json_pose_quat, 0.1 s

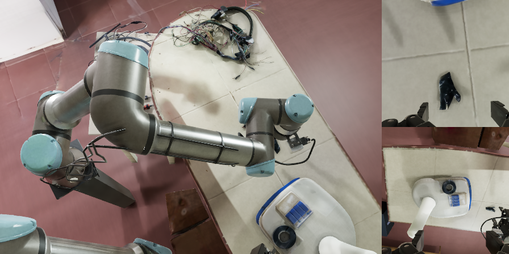R 372 -333 434, 49 -2 -87, 0 100 -2, 87. L 671 -59 55, 0 0 -100, -97 23 0, 87. Camera 250 -163 1149, 18 27 -95, 83 -55 0
{"right": {"position": [0.372, -0.333, 0.434], "rotation": [0.255, -0.002, 0.967, -0.011], "gripper": 0.087}, "left": {"position": [0.671, -0.059, 0.055], "rotation": [0.001, -0.621, 0.784, -0.001], "gripper": 0.087}}

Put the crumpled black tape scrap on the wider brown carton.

{"left": {"position": [0.677, -0.055, 0.052], "rotation": [0.001, -0.629, 0.778, -0.001], "gripper": 0.088}}
